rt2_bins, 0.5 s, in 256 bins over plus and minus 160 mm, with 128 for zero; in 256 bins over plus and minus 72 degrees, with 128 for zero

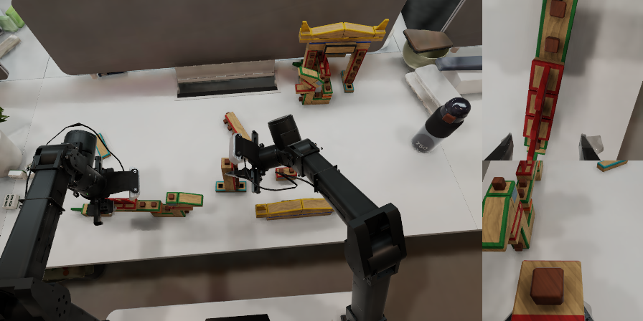R 407 -12 146, 6 86 -50, 100 -7 0, 31. L 340 301 151, 5 -4 -100, -99 -11 -4, 43. Camera 39 -28 903, 46 -1 -89, -7 -100 -2

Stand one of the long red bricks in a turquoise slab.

0 128 128 128 127 128 128 127 128 128 128 128 128 128 110
